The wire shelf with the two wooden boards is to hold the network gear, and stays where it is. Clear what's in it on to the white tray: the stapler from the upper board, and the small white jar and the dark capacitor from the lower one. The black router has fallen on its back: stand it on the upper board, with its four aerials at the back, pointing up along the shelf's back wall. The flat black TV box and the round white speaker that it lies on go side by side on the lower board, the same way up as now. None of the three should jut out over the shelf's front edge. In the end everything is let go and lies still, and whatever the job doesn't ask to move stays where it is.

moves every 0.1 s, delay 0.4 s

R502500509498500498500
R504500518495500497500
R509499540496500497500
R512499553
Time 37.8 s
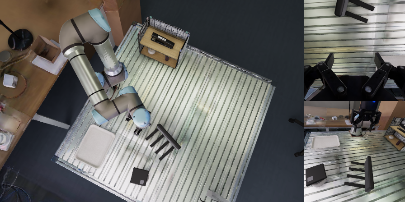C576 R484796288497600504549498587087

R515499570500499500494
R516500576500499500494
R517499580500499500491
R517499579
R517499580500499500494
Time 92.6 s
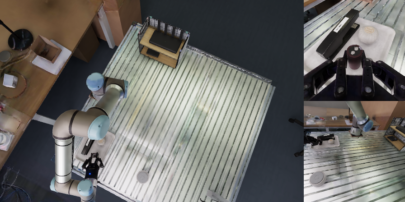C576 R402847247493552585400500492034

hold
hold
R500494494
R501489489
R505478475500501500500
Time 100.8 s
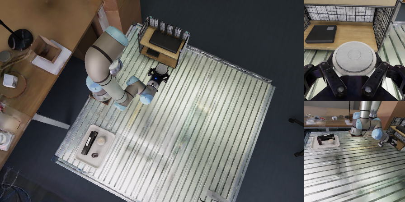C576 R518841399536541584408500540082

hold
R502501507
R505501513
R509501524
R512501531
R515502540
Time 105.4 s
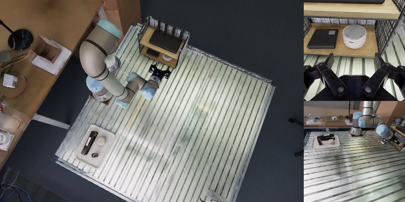C576 R518836401534547582408500538088

done
